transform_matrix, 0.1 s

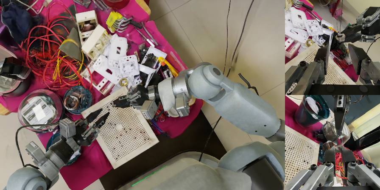R 321 -26 184, 32 88 -34, 66 6 75, 11. L 313 17 192, 28 -89 -35, -70 -44 56, 33. Camera 194 -57 1060, 12 -7 -99, -50 -87 0
right matrix: -0.684 0.658 0.315 0.321 0.463 0.057 0.885 -0.026 0.564 0.751 -0.343 0.184; gripper: 0.011
left matrix: 0.654 -0.702 0.282 0.313 -0.089 -0.441 -0.893 0.017 0.751 0.559 -0.351 0.192; gripper: 0.033

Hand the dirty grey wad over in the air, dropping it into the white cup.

right matrix: -0.765 0.605 0.220 0.316 0.469 0.289 0.835 -0.045 0.442 0.742 -0.505 0.190; gripper: 0.001
left matrix: 0.641 -0.692 0.332 0.316 -0.094 -0.500 -0.861 0.070 0.761 0.521 -0.386 0.209
